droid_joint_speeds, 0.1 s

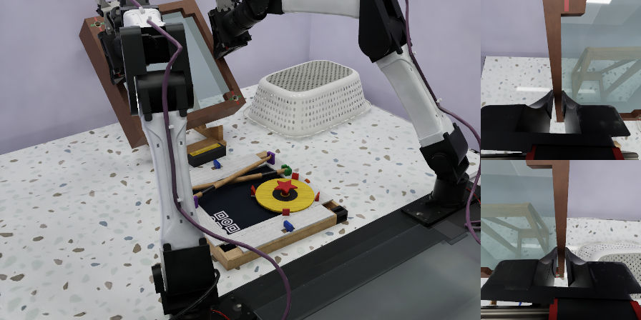R joints 21 127 123 -30 13 9, 585 -130 202, 83 5 -55, 6 -100 0, 18. L joints -21 123 117 -29 -19 -13, 571 148 203, 83 4 -55, 5 -100 0, 18. Camera -515 570 654, 71 -49 -51, -57 -82 0

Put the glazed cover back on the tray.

[0.07, -0.56, -0.50, -0.01, 0.09, 0.05, 1.00, -0.12, -0.51, -0.44, -0.06, -0.12, -0.09, 1.00]
